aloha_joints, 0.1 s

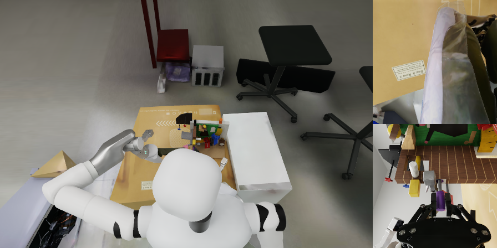R joints -14 17 -35 -102 7 -10 -16, 429 -28 120, 94 35 0, 0 0 -100, 13. L joints -84 67 97 -115 -21 35 -57, 369 194 133, 11 -28 -96, -15 -95 26, 70. Camera -160 33 1250, 56 -1 -83, -4 -100 -1
[-1.465, 1.176, 1.690, -2.000, -0.359, 0.611, -0.994, 1.00, -0.243, 0.293, -0.615, -1.773, 0.118, -0.170, -0.279, 0.19]

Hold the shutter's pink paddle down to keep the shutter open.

[-1.465, 1.176, 1.690, -2.000, -0.359, 0.611, -0.994, 1.00, -0.233, 0.291, -0.611, -1.769, 0.124, -0.166, -0.274, 0.00]
